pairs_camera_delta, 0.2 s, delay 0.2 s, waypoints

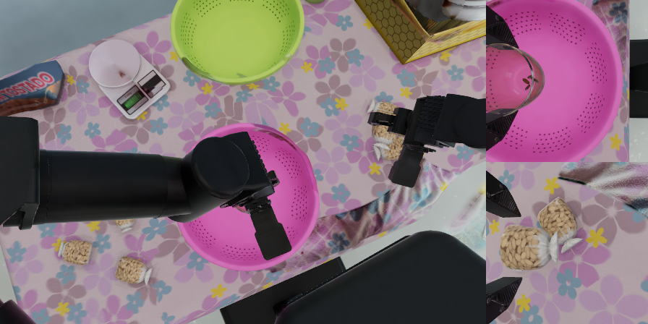R 371 -93 894, 9 -11 99, -96 -28 5, 80. L 10 65 764, 1 18 98, -93 37 -6, 78. Camera 951, 0 -18 -98

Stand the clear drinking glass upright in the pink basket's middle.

R: position x=+0 y=-1 z=+4 rotation rx=+0.1 ry=-0.1 rz=-0.2 grip=-1 | L: position x=+0 y=+5 z=+30 rotation rx=-0.3 ry=-0.3 rz=-0.2 grip=-11
